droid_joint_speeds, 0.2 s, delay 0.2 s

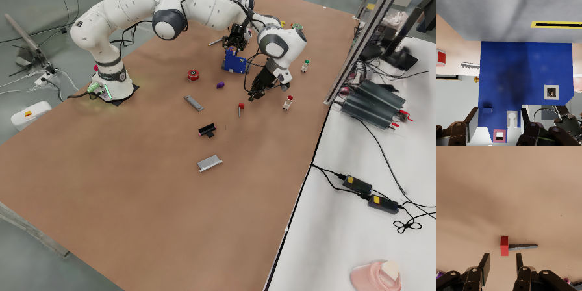R joints 16 60 11 -53 -10 89 -1, 626 -282 82, -34 -19 -92, 47 -88 1, 38. L joints -17 36 -31 -123 -141 133 -1, 399 -48 117, 25 -94 -23, 97 26 -2, 55. Camera 859 -1163 863, -24 55 -80, 88 47 6

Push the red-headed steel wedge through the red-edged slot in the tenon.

[-0.01, -0.03, -0.02, -0.23, 0.01, 0.18, 0.01, 0.57, 0.00, 0.00, 0.00, 0.00, 0.00, 0.00, 0.00, 0.83]
